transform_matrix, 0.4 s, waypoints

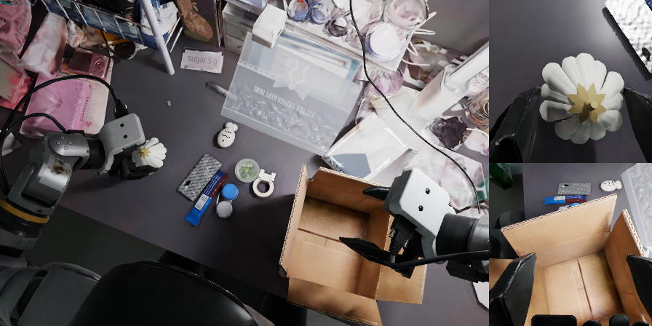R 213 -126 233, 3 71 -70, 98 -16 -12, 68. L 221 224 48, 42 -45 -79, -71 -70 2, 58. Camera 99 -14 727, 24 10 -97, 37 -93 0
right matrix: 0.196 0.980 0.027 0.213 0.683 -0.156 0.714 -0.126 0.704 -0.122 -0.700 0.233; gripper: 0.068
left matrix: 0.559 -0.713 0.422 0.221 -0.556 -0.701 -0.447 0.224 0.615 0.015 -0.789 0.048; gripper: 0.058

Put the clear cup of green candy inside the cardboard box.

right matrix: -0.017 0.999 -0.050 0.249 0.814 0.043 0.579 -0.015 0.580 -0.030 -0.814 0.221; gripper: 0.067
left matrix: 0.756 -0.331 0.564 0.249 -0.249 -0.943 -0.220 0.370 0.605 0.026 -0.796 0.065; gripper: 0.046
